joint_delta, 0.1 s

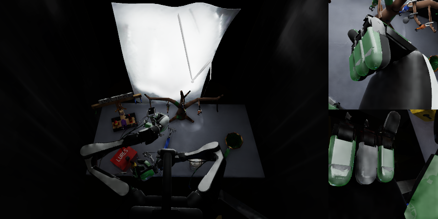R joints -38 -100 62 -95 35 -95, 206 204 79, 35 61 -71, 85 -53 -3, 49, tips 38 110 69, 42 36 76, 23 75 5, 37 73 -8, 46 76 -27. L joints -7 -61 35 38 51 95, 448 105 270, 49 54 -68, 46 -83 -33, 68, tips 17 -119 84, 20 -26 87, 17 -74 18, 35 -74 8, 51 -73 -3. Camera -157 2 1291, 56 2 -83, 4 -100 0

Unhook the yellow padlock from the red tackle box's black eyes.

R498473537491509505506t500500500i500501500 L499495500502503497507t500500500i500500500
